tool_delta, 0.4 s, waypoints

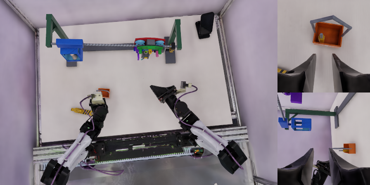R 85 1173 250, -54 11 84, 17 99 -2, 29. L -200 1306 201, -6 54 84, 100 -3 9, 27. Camera 1391, 1 98 19, 100 -1 0

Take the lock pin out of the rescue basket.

R499499500501499500501 L511499498503504501501
